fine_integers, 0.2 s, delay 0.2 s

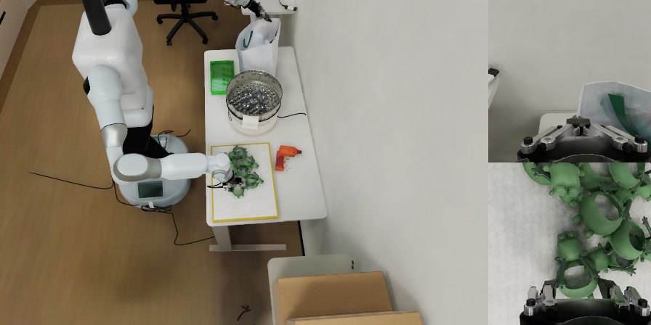R 480 -468 44, 24 -1 -97, 97 2 24, 58. L 730 433 301, 73 1 -68, -1 -100 -3, 3. Camera 469 -1011 1415, 4 45 -89, 100 -8 0
48032,-46801,4383,20663,20995,2421,5790,73015,43345,30061,-28593,423,-12361,290

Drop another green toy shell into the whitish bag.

46154,-46231,8570,20675,21011,2414,1638,73013,43344,30077,-28600,432,-12355,0
